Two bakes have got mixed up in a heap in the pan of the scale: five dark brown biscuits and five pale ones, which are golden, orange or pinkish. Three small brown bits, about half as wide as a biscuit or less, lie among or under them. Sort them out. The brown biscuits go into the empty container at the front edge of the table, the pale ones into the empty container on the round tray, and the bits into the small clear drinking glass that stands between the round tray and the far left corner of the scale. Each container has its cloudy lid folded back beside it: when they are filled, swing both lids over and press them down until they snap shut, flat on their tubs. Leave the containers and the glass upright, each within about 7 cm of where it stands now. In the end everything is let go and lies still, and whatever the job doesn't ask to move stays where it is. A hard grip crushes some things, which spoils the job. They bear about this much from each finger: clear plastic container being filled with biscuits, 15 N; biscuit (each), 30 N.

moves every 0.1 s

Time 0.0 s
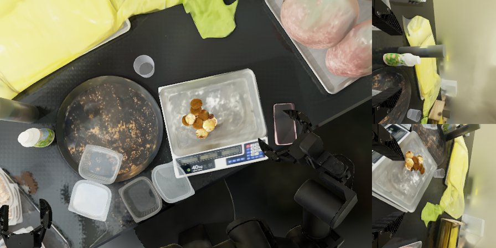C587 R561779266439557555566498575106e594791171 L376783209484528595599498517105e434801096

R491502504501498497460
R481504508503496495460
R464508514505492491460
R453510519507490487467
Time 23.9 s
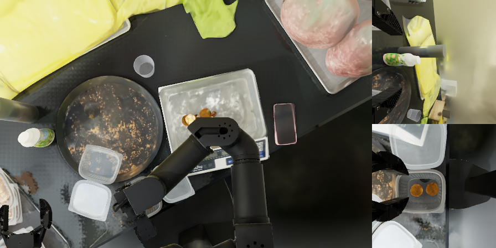C587 R461826207501600499411500454049e533753254 L376783209484528595599498517105e434801096

R532459534501511501500
R537459538501512501500
R543467543501513501500
R546476545501513501500
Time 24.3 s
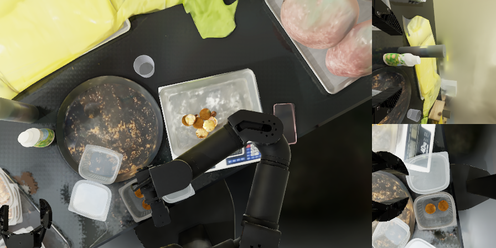C587 R478812223500600499405500469049e557745255 L376783209484528595599498517105e434801096

R549486547501513501500
R550492548501513501500
R550495547500513500500
R549496547501514500500
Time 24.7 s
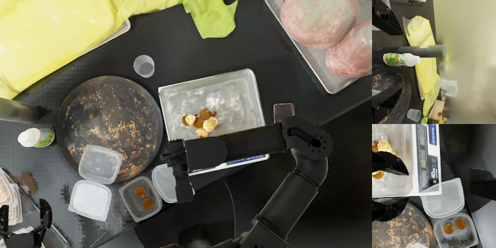C587 R498809242500600500401500487049e583741246 L376783209484528595599498517105e434801096

R543497542501512501500
R537497535500510501500
R526497526500508501500
R518498519501505500500
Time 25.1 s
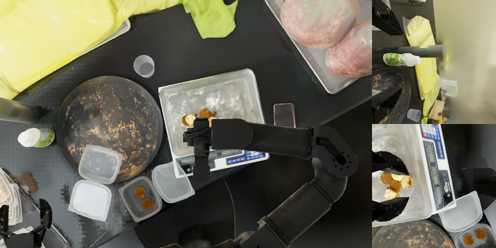C587 R512809254500600500400500499049e595739237 L376783209484528595599498517105e434801096

R508499509
R503499504
hold
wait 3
R500510501499501500500
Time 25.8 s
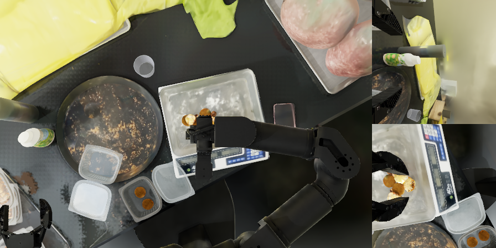C587 R513809256500600500400500500049e596739236 L376783209484528595599498517105e434801096

R501521501
R501527498
R501527496
R501522497
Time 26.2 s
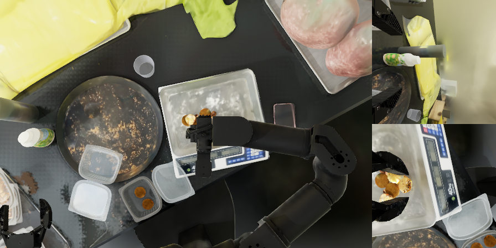C587 R513818256500600500400500500049e595741237 L376783209484528595599498517105e434801096

R501517497
R500510498
R500507498
R499504499
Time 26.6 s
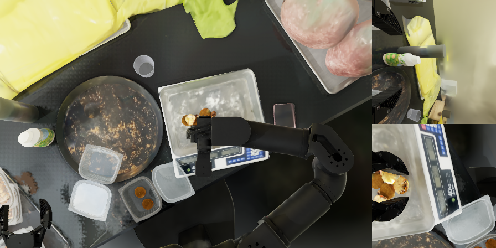C587 R514822256500600500400500500049e595742237 L376783209484528595599498517105e434801096

R499502499
R499501499499500500494
R499501499499500500494
R499501499499500500488
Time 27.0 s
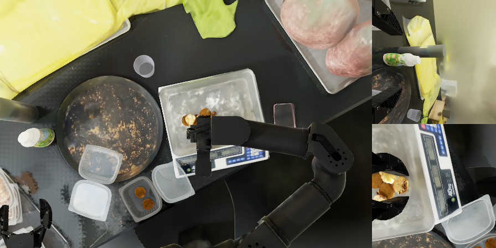C587 R513822256500600499400500501044e595742237 L376783209484528595599498517105e434801096

R500501499500500500488
R500501500500500500488
R500501499499500500489
R500501499499500500491
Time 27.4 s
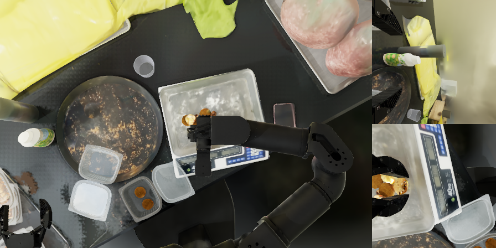C587 R513822256500600499400500501037e595742237 L376783209484528595599498517105e434801096

R500501500500500500494
R500501500500500500494
R500501500500500500504
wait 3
R500493500
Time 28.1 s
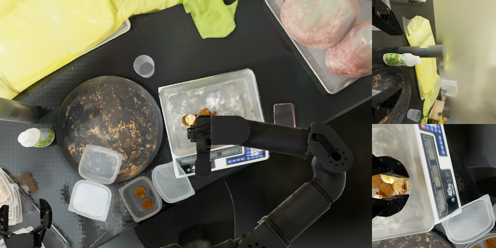C587 R513822256500600498400500501037e595741237 L376783209484528595599498517105e434801096

R500485500
R499472501
R498464503
R487465501
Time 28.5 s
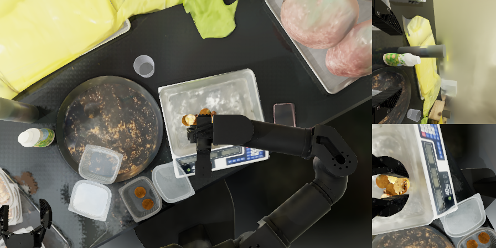C587 R513812255501600497400501501037e594739238 L376783209484528595599498517105e434801096

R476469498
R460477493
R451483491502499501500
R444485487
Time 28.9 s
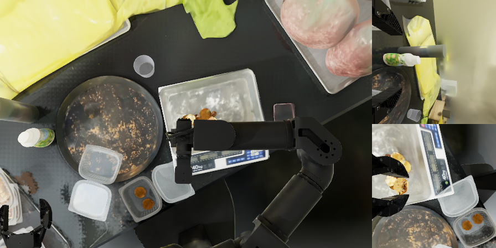C587 R497804251500600498400500501037e582738246 L376783209484528595599498517105e434801096

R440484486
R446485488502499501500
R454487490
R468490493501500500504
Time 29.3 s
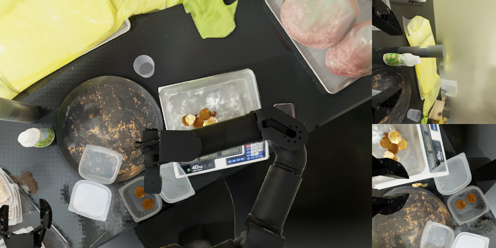C587 R477800246500600500400500500032e563738255 L376783209484528595599498517105e434801096

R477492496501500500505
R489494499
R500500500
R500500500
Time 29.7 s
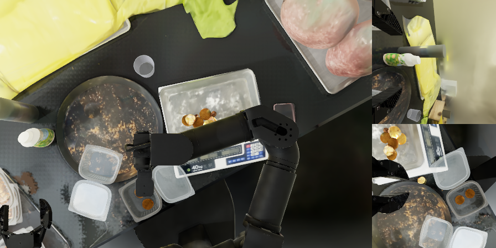C587 R473799245500600500400500500028e558737256 L376783209484528595599498517105e434801096

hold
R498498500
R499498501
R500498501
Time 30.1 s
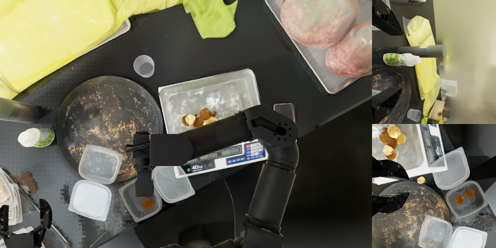C587 R472799244500600500400500500028e558738256 L376783209484528595599498517105e434801096

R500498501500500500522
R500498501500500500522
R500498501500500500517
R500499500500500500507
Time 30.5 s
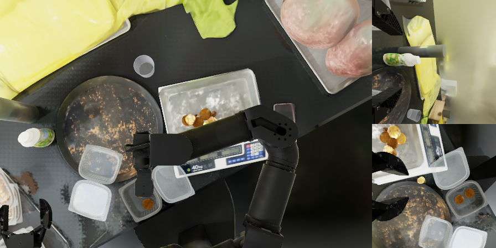C587 R472799245500600500400500500049e558737256 L376783209484528595599498517105e434801096

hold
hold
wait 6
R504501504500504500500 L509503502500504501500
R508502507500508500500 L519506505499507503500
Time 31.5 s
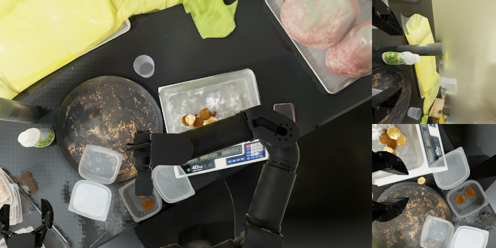C587 R473799246500600500400500504050e559737256 L378783210487527595599500514105e433799093

R514504512500514500500 L534512508497513504500
R518507515500518500500e518493496 L546515512497518505500e487474467
R524510519500523500500e522493494 L557519514497523507500e478470467
R528509523500527500500 L565525514496526507500
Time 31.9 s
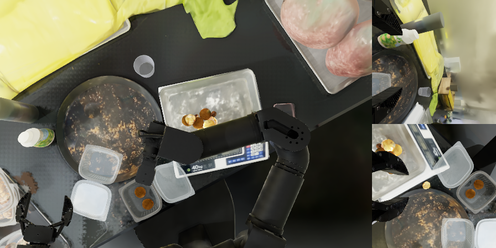C587 R481802253500600500406500533050e566736254 L398788215510530595598510486105e427791084

R530510524500529500500 L568525515495526507500
R530511524500529500500 L568524516496526508500
R529511523500528499500 L568524517496528508500
R529511522500528499500 L567526518496528508500
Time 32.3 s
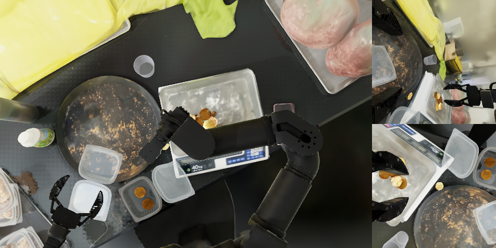C587 R493805263500600500428500569050e574737251 L425798222541539583584519449105e410786088

R525509520500524500500 L563528520497528509500
R521508517500520500500 L561532521497528508500
R514506512500514500500 L557536523497528509460
R510504508500510500500 L554538525497527509460
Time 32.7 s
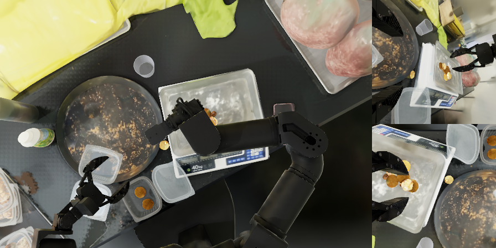C587 R501808269500600500447500585050e577738250 L449812231564549559555525420094e392788110

R505502505500505500500 L550540527497527509460
R502501502 L549541529497527509462
L541537527498523508479
L535531523498519506488
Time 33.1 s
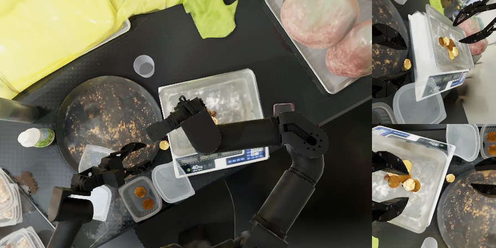C587 R502808270501600500450500587050e577738249 L467828241574559532520526406051e393795138

L524523516498513504500
Re500495500 L517516512499509503500
Re500494500 L507509506500505502500
L502503502
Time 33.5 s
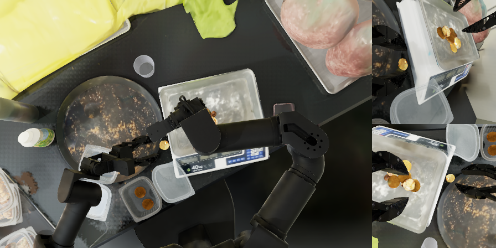C587 R502808270500600500450500587050e577738249 L473834245575562523508525404048e397796149

hold
hold
hold
hold
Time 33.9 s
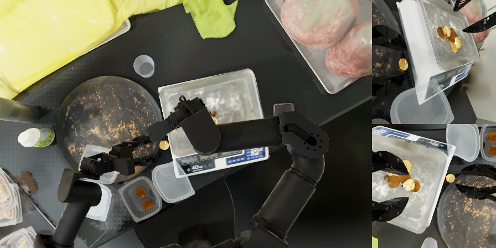C587 R502808270501600500450500587050e577737249 L473834245575562523508525404048e397796149

hold
hold
hold
L506505501498500499500
L511510501496501498500
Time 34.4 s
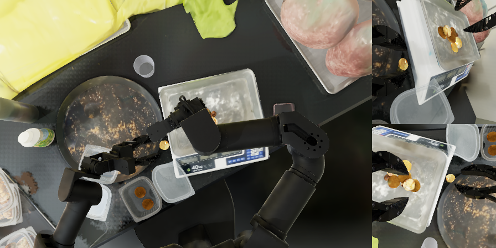C587 R502808270500600500450500587050e577737249 L474836245575562522508524403048e398796150

L515514500495501496500
L515514501495501496500
L512513501496501497500
L510510501498501498500
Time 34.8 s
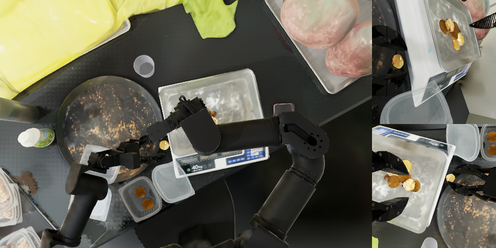C587 R502808270500600500450500587050e577737249 L479841246578560517507518402048e402798153

L506510502
L505510502
L503507502
L503505502
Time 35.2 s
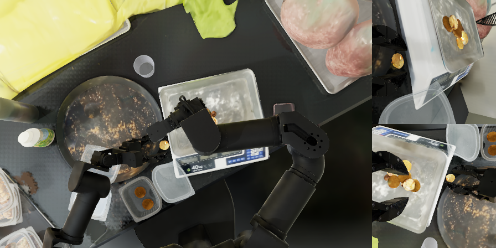C587 R502808270500600500450500587050e577737249 L481845246579560516507517402048e404799154

L503504502
L503504501
L502502501
hold
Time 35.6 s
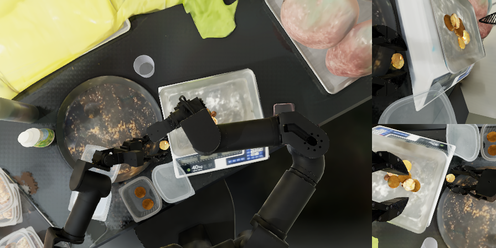C587 R502808270500600500450500587050e577737249 L481846246579560516507517402048e405799154

hold
hold
L502500501
L503500501
L502500500
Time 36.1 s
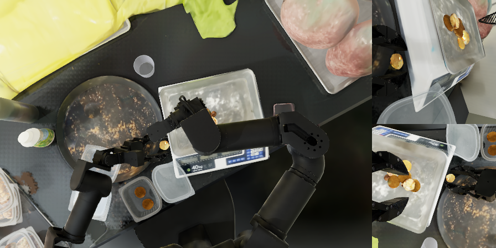C587 R502808270500600500450500587050e577737249 L482846247579560516507517402048e405799155

hold
L501500500500500500494
L501500500500500500494
L501500500499500500488
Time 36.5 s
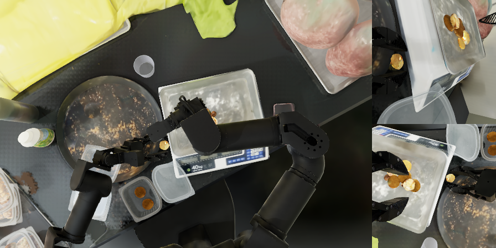C587 R502808270500600500450500587050e577737249 L482846247578560517507517402043e405799155

L501500500500500500488
L501500499500500500488
L501500499500500500488
L501500498500500500489
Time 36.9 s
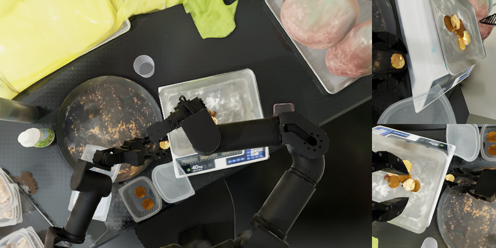C587 R502808270500600500450500587050e577737249 L482846247578560517508517402032e405799155

L501500499500500500490
L501500499500500499494
L501500500500500500494
L501500500500500500494
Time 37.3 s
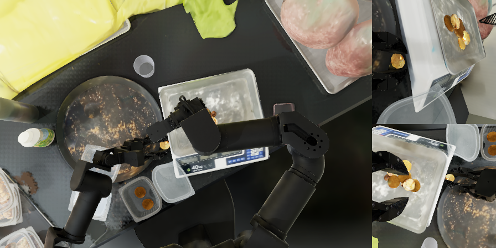C587 R502808270500600500450500587050e577737249 L482846247578560517508517402032e405799154

L501500500500500500504
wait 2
L498494498
L496487497
L492482497
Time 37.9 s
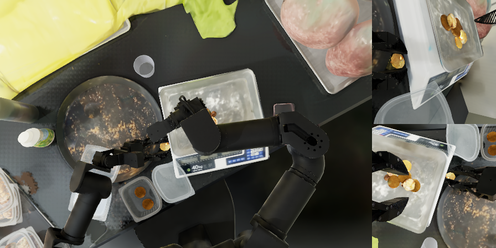C587 R502808270500600500450500587050e577737249 L482843245579559516507517402032e404799153

L487481499
L479477499
L475472499
L476474500
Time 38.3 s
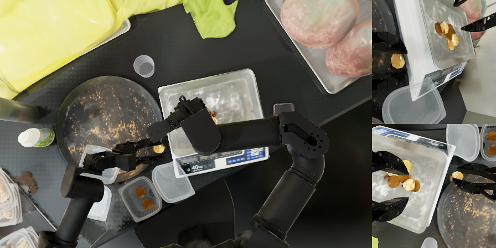C587 R502808270500600500450500587050e577737249 L476833243579559516507517402032e400797151

L479478501
L486488501
L492495503
L495499502
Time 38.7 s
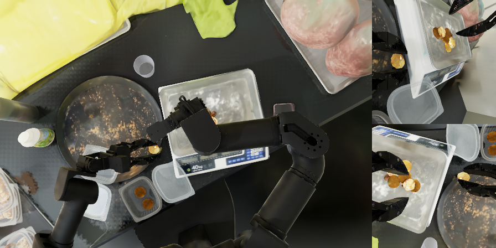C587 R502808270500600500450500587050e577737249 L473829243579559516507517402032e397796150

L495500502
L495500502
L495500502
L496500502
L497500502
L498500501
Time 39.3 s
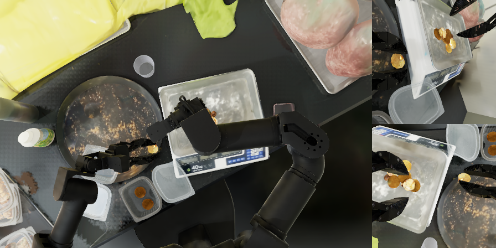C587 R502808270500600500450500587050e577737249 L472829244579560517508517402032e397795150

hold
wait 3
L491498497498496500500
L482496495497491501500
L468493491495483502500
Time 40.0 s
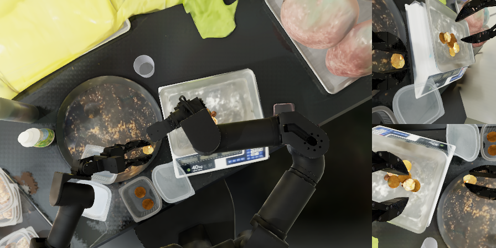C587 R502808270500600500450500587050e577737249 L466828242576561522518514403032e395795145

L459490486494479503500
L448491483493474504500
L443492481492471504500
L441499479491470504500
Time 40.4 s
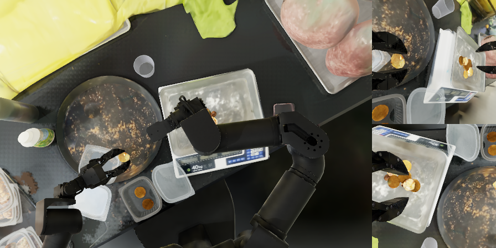C587 R502808270500600500450500587050e577737249 L443826236559569542554505416032e390792130

L441504480492470504500
L450509483493474503500
L459511486493477502500
L478519495496486501500
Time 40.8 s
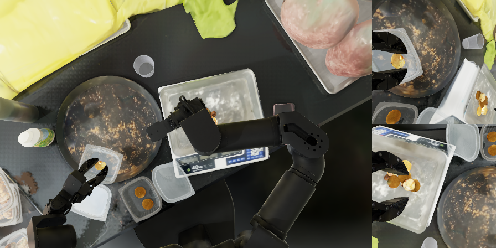C587 R502808270500600500450500587050e577737249 L424830230539576552580501440032e393793121

L492527502499494500500
L501531505
L506530506
L507524506
